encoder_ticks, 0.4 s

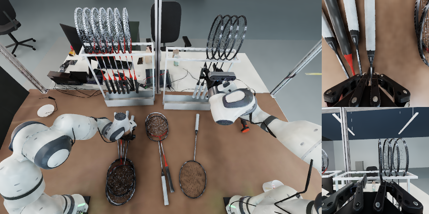R joints 30 -11 -5 -117 -129 146 131, 652 -275 618, 100 1 8, 1 -100 -1, 47. L joints -26 27 -7 -128 5 151 -35, 444 242 17, -5 0 -100, -1 -100 0, 8. Camera 6 8 1116, 58 -2 -81, 1 -100 3
2392,1928,1996,712,584,3711,3542,47,1748,2352,1973,589,2102,3771,1655,8

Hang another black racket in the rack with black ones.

2440,1878,2073,631,566,3550,3547,46,1764,2282,1956,577,2080,3715,1668,0
